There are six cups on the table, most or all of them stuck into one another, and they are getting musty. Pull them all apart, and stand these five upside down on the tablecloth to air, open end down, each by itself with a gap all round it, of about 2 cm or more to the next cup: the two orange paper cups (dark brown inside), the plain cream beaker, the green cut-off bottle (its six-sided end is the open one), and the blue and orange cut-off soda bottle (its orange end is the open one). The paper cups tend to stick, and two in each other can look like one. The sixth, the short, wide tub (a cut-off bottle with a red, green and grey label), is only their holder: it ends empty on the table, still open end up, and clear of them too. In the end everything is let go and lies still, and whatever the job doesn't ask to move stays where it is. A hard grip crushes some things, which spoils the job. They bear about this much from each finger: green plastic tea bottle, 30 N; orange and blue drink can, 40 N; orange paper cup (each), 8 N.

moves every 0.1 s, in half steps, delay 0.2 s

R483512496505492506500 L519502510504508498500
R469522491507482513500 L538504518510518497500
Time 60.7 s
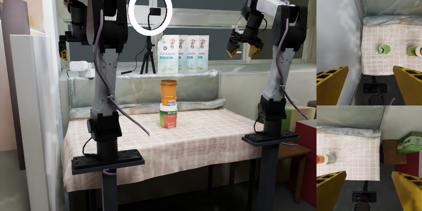C513 R592515556484588545594500534094 L426517495486590542594499534094

R450530483512472521500 L561506530515528494500
R437526476517464526500 L582498536521536494500
R443518476514468523500 L573492529521532494500
R437520474513464525500 L575492528521534492500
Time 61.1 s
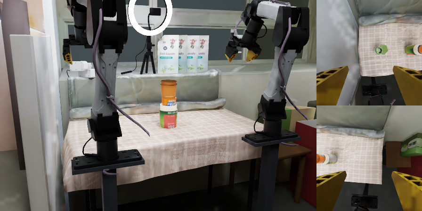C513 R589521556477585547592504539094 L430519498491589545596497527094

R429524475517460526500 L582496532523536492500
R441518476512466523500 L567496523517530494500
R443516474510468521500 L571494523517532492500
R441514478514466523500 L575492528521536492500
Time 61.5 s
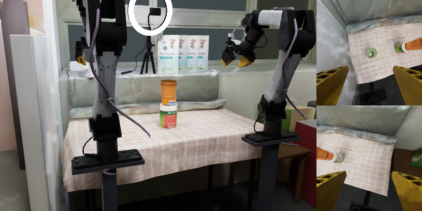C513 R581527553460578548584510553094 L441520503501584554599492510094

R448514479512470521500 L571494525519534492500
R443520474512466523500 L577496522519534492500
R433522473517462528500 L583494528523538492500
R445516472512466523500 L568492519519530494500
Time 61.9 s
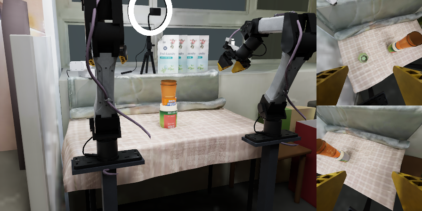C513 R574532551447571547576515564094 L451522508512580559599489494094

R442518468510464523500 L570494517517532492500
R435520471517462526500 L577492522519536492500
R447516471512468521500 L566490517517530492500
R448518467508466521500 L570494517517534492500
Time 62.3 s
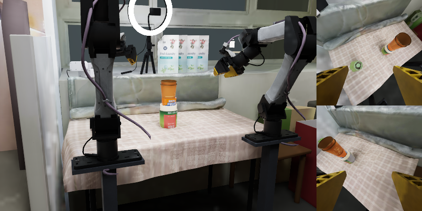C513 R566537550433560543563517575094 L461523513524574563597488478094

R443516472513464525500 L577498524519536492500
R449516471510468523500 L573498521515534492500
R446526463508464523500 L577504520515536492500
R440528466511462527500 L581506526517540492500
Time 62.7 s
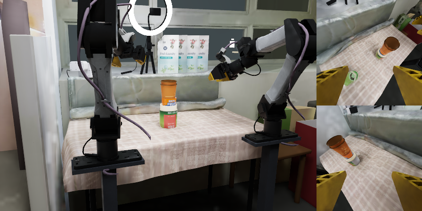C513 R559542547421550537550517585094 L471522518536567566592488462094

R450524467506468519500 L566506517511534493500
R450530463502466520500 L570508517511536493500
R444528466509464525500 L579504522517538492500
R456526466502470520500 L568504515513532493500
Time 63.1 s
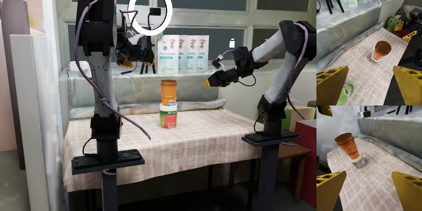C513 R551547545412538527534514593094 L481524522548560564584489447094

R460532462494470517500 L570508513511534493500
R456522466502470520500 L577504520515538492500
R461524470500472516500 L572504519513536493500
R456536462496468517500 L576508516513538493500
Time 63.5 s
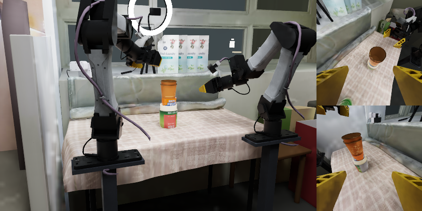C513 R543551542404524515517506598094 L492524528560552560574492433094

R450534465502466522500 L578500520519540492500
R460532466495470515500 L566496513515534494500
R464538466489472509500 L557504510512530495500
R463522472497474512500 L550498515515526494500
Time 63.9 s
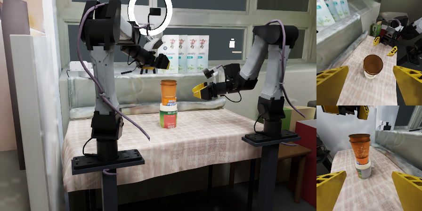C513 R535557539401514502502502600094 L502529532571548552562494422094

R461524476497474512500 L548498515515524494500
R472516483495480509500 L537496508512520495500
R471502493494486505500 L527496505510516495500
R470492501498492504500 L521496504510512495500
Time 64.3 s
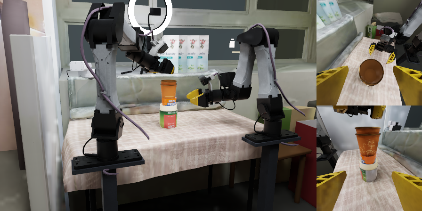C513 R531561536401508493493500600094 L507532535575545548555496417094

R468488505500494504500 L518502502506510497500
R473492509 L516510498504508498500
R473492513500498504500 L516516496502508498500
R473492513 L514516497502508498500
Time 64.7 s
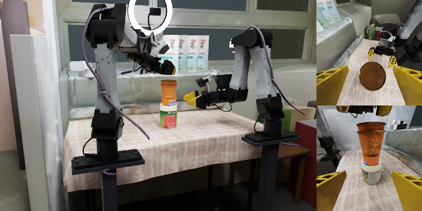C513 R527562535401507487487502599094 L508532536577543548553499415094

R471492513 L514518497500508498500
R477492512 L514514497500508498500
R481490514 L514508495502508498500
R487490513 L514502495502508498500
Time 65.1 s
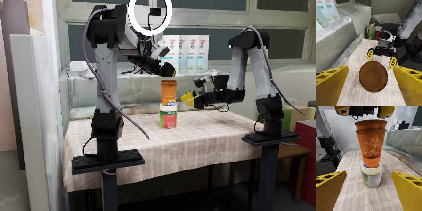C513 R525563535401506486486502599094 L508534537577543547553499415094

R487490511 L514500495502508498500
R489490509 L514500495502506498500
R489490509 L512500495502506498500
R489490509 L511500493502506498500
R489490509 L511500493502506498500
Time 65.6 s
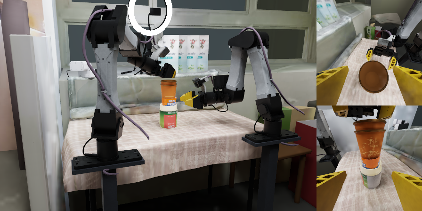C513 R525563535401506486486503599094 L508535537577543547553499415094

R489490509 L512500495502506498500
R491492509 L512498495502506498500
R495496507 L512498495502506498500
R496498502 L512498495502506498500
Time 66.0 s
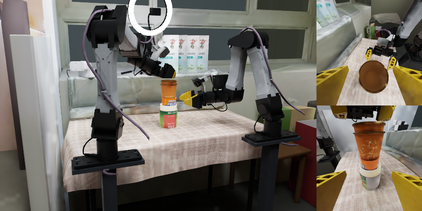C513 R524562536401506486487502599094 L508535537577543547553498415094

L512498495502506498500
L512498495502506498500
L512498495502506498500
L512500495500506500500
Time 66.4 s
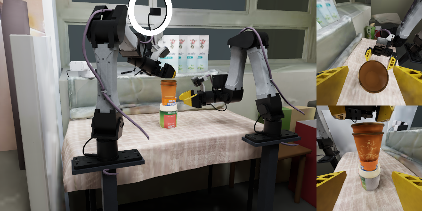C513 R523562536401506487487502599094 L508535537577543547553499415094

L508500495
L504500498
hold
hold
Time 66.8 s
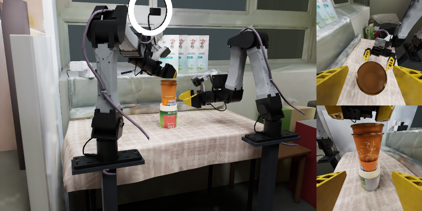C513 R523561536401505487487502599094 L510535536578542546551499414094

R484500498 L502510500
R465500494 L502524500
R451500493 L504540498
R451500495 L504550496
R460500500 L502544496
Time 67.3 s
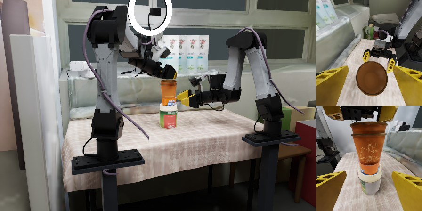C513 R519561535401505485485501599094 L510537536578542546551499414094

R466500504 L500534498
R472502505 L500524500
R476504502 L500520500
R480506502 L500518498
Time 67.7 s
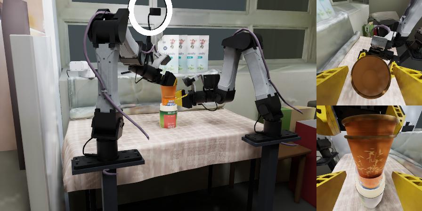C513 R512561534401505485485500599094 L510543536579542545550499414094

R482506502 L500518498
R484504502 L502516500
R488504501 L502512500
R490506501 L500510500
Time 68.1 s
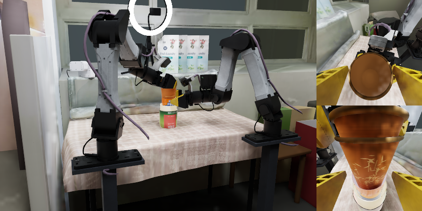C513 R509561534401505486486500599094 L510546536579542545550499414094

R490506501 L500506500
R494506503
R496504502 L500504500
R500506502498500498468 L500504500
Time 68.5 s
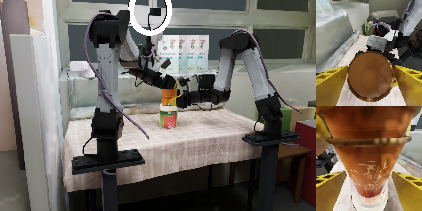C513 R507561533401505486486500599094 L510547535579542545550499414094

R500506502498500498468 L500504500
R500506502498500498485
R500504500
R500504500
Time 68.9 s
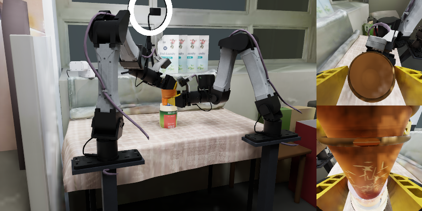C513 R506561534401505486486500599064 L510547535579542545550499414094

R502504500
R502504500
R500504500
hold
R502504500
R502504500
R502504500
R500504500
R502504500
R502504500
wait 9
L498500500500500500487
L500500500500500500487
L500500500500500500493
hold
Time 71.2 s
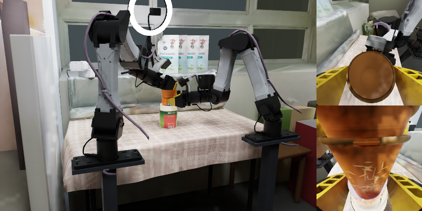C513 R506561534401505486486501599064 L510547535579542545550499414084

hold
hold
L500500500500500500489
L500500500500500500489
L500500500500500500495
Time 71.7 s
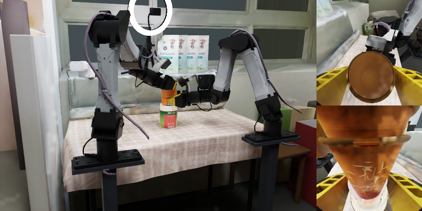C513 R506561534401505486486501599064 L510547535579542545550499414078

hold
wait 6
L500500500500500500508
L500500500500500500508
L498500500500500500505
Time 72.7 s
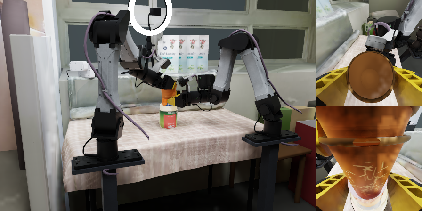C513 R506561534401505486487501599064 L510547535579542545550499414073

hold
hold
hold
L500500500500500498490
L500500500500500498490
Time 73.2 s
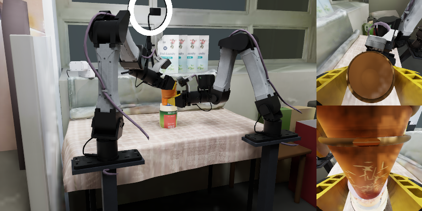C513 R506561534401505486487501599064 L510547535579542545550499414079

L500500500500500500495
hold
hold
hold
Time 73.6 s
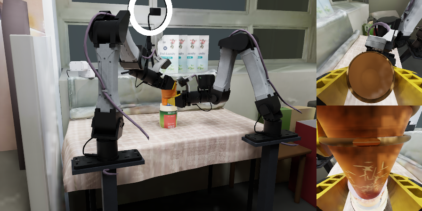C513 R506561534401505487487501599064 L510547535579542545550499414071

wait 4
L501458506508500497500
L501416512518500496500
L501394510516500496500
L501374508518500496500
L503388506515502494500
L500416502512502497500
L500448498506502497500
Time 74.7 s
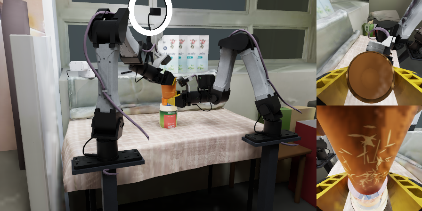C513 R506561534401505486487501599064 L510541536578543545551498414071

L500456498506502497500
L500450502510500497500
L500448504512502497500
L502448504512502495500
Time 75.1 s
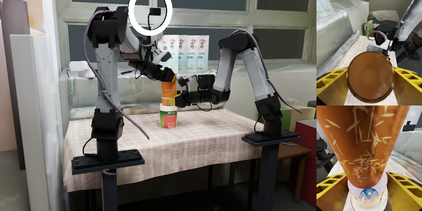C513 R506561534401505486487501599064 L510540535578546543551495414071

L502448504512502495500
L502448504512502495500
L502448504512502495500
L502448504512502495500
L502448504512502495500
L502448504512502495500
L502448504512502495500
L502454502512502497500
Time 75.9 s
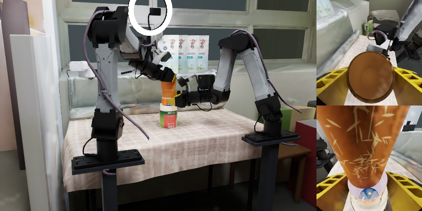C513 R506561534401505486487501599064 L510540535578546543551495414071

L502464500510502497500
L500478498506502497500
L500488500
L500490500
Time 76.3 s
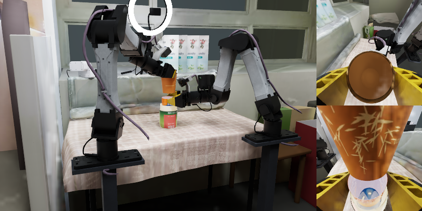C513 R506561534401505487487501599064 L510535536578543545551498414071

L500490500
L500490500
L502490500
L502490500
L500490500
L500490500
L500490500
L500490500
L500490500
L500490500
L500492500
L502494498
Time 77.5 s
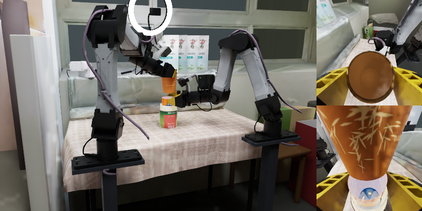C513 R506561534401505487487501599064 L511535536579543545550498413071

L502494498
L500496500
hold
hold
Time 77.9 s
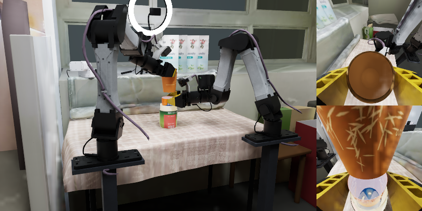C513 R506561534401505487487501599064 L511534535579542545550498413071

hold
R500500500500500500530
R500500500500500500530
R494488505504500504515
R495482507507500505500
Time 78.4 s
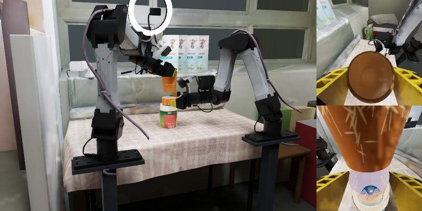C513 R507563533401507486487503599086 L511534535579542545550499413071

R495482507507500505500
R495482507507500505500
R523484504504500504500 L500492500
R552486501502502502500 L500484500
R552482501 L500486500
R559464506509498509500 L498488500497492490500
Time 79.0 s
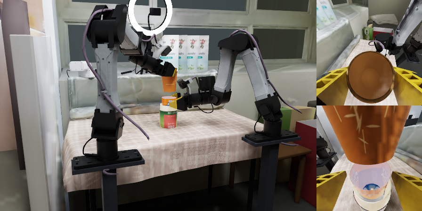C513 R509565532401509487487506599093 L511533536579542545550499413071

R565458507511496511500 L496492502492486483500
R566452511507496511500 L492504501485480471500
R555442510501496512500 L487532495472474465500
R533426513487496511500 L485552495462472460500
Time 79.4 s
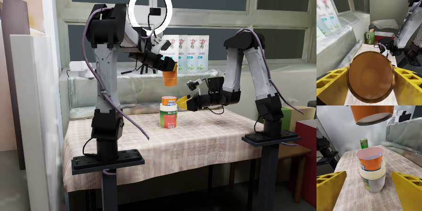C513 R520566534401510490491510599093 L511526537580534549552501415071

R520418514471498509500 L484558498457470458500
R508410519463500508500 L480554500457468456500
R505404528457502509500 L478550504457466456500
R501406532459504510500 L479548506457464456500
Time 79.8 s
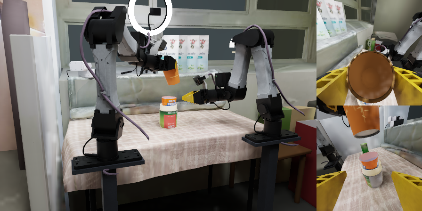C513 R526559536401507490492520598093 L511526538581520556559485420071

R501410532459504510500 L477550508459464456500
R499426528459504508500 L475550509459462456500
R499434526459504508500 L479552508459464456500
R500438524457506509500 L481554510459464456500
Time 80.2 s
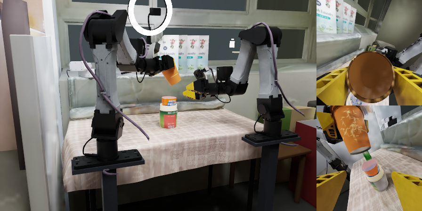C513 R527551539400504492495544590093 L508526539576507565563463431071

R503438526457508509500 L479554512461462456500
R505434528457510509500 L477560512461462456500
R505434528457510509500 L477566514461462456500
R505436530457510509500 L476570517461462456500
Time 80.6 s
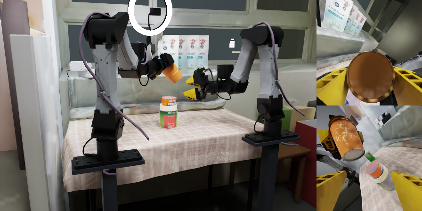C513 R527549540400502493497567574093 L507525539567498574560442444071

R503438530459512508500 L474574519459462456500
R503438530459512508500 L472576517459460456500
R505436530461512508500 L469572515463460456500
R506440534461512508500 L469570515463460456500
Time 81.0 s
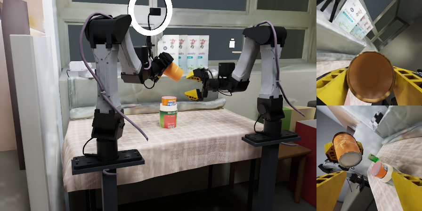C513 R528546542400502497500585553093 L506525541555492583551424459071

R508442535461512508500 L467572515463460456500
R510446539461512508500 L467572513465460455500
R510446539461512508500 L467570511467460455500
R508446537463512510500 L467570509467460457500
